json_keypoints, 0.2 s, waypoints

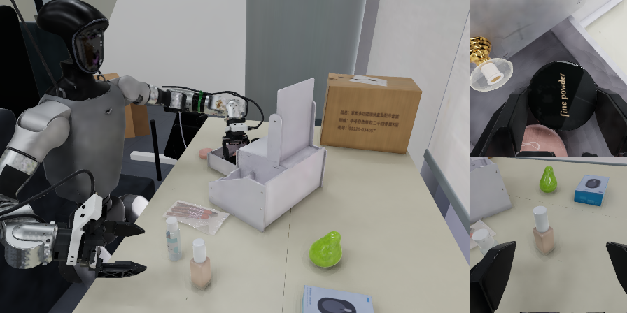R 283 -288 144, 81 50 -31, 50 -86 -7, 80. L 314 230 40, 26 -60 -76, -91 -42 2, 52. Camera 561 -673 566, -24 85 -48, 96 27 0
{"right": {"points": [186.3, -347.8, 181.1, 258.4, -245.1, 147.3, 308.4, -331.2, 139.9]}, "left": {"points": [283.0, 301.4, 130.7, 282.1, 214.8, 40.3, 346.9, 245.2, 38.9]}}

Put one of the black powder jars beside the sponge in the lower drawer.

{"left": {"points": [282.8, 300.6, 127.3, 274.9, 212.8, 35.6, 351.6, 248.1, 34.1]}}
